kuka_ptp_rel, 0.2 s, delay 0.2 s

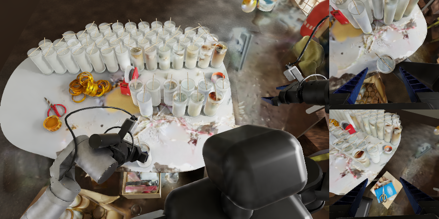R joints -71 -142 73 -122 41 -36 61, 340 -429 250, 69 18 -70, 26 -97 0, 96. L joints -24 91 10 -137 104 76 76, 310 195 210, 34 -39 -86, -71 -71 5, 94. Camera 27 164 921, 49 -16 -85, -33 -94 -1

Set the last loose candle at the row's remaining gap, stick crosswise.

R: GRIP(96.1)
L: PTP_REL {A1 -5.21, A2 -1.32, A3 -4.41, A4 -0.04, A5 -0.95, A6 1.46, A7 -1.56}
L: GRIP(95.2)
